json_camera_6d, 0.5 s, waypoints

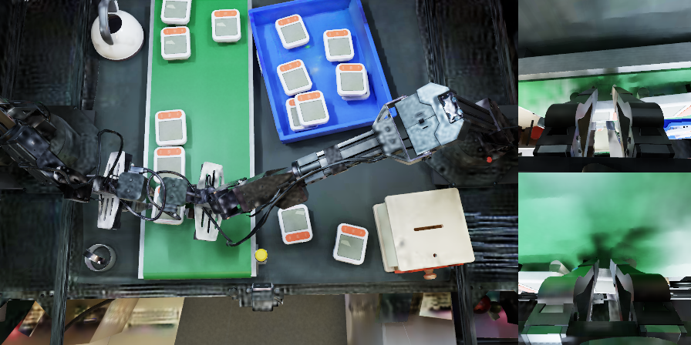R -147 70 938, -61 14 78, -9 97 -24, 11. L -228 57 945, 60 24 76, 10 -97 23, 13. Camera 989, 0 -24 -97
{"right": {"position": [-0.147, 0.070, 0.938], "rotation": [0.784, 0.211, 0.584, -0.085, 0.968, -0.236], "gripper": 0.011}, "left": {"position": [-0.228, 0.057, 0.945], "rotation": [-0.792, 0.061, 0.608, 0.101, -0.968, 0.229], "gripper": 0.013}}

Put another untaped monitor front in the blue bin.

{"right": {"position": [-0.138, 0.028, 0.885], "rotation": [0.764, 0.201, 0.613, -0.063, 0.969, -0.239], "gripper": 0.011}, "left": {"position": [-0.206, 0.029, 0.883], "rotation": [-0.771, 0.094, 0.630, 0.080, -0.967, 0.242], "gripper": 0.014}}
